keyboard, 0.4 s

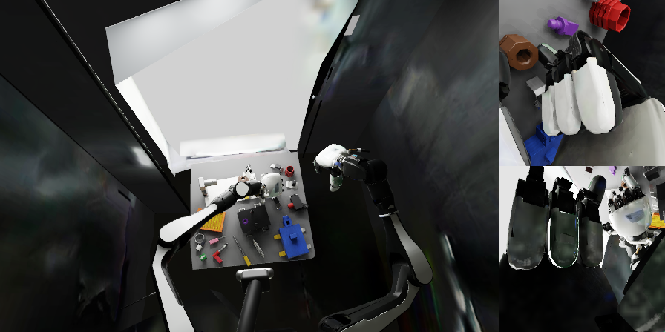R 266 992 416, -45 79 -41, 40 -23 -89, 69, tips 45 116 73, 50 24 82, 23 78 2, 36 76 -13, 48 75 -28. L 48 1168 444, 3 99 -10, 94 0 33, 27, tips 30 -102 65, 34 -53 70, 9 -85 -1, 27 -83 -16, 40 -82 -29. Camera 1189, -2 90 43, 100 2 0

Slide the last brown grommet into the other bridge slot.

R> z5 L> a1 f1 x27
